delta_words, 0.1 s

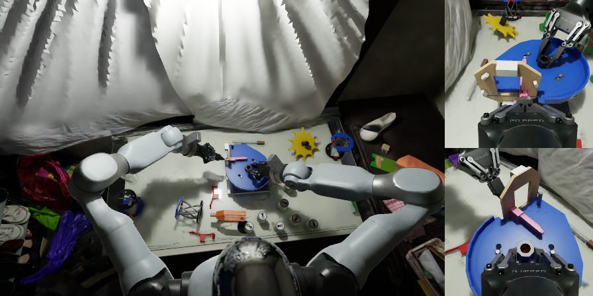R 114 1101 472, -50 75 43, 65 -1 76, 30. L 0 1091 512, 71 71 5, 10 -2 -99, 0. Camera 1230, 0 89 46, 100 0 0

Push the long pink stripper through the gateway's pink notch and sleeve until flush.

R close 30 L right 7 down 1 tipaway 0
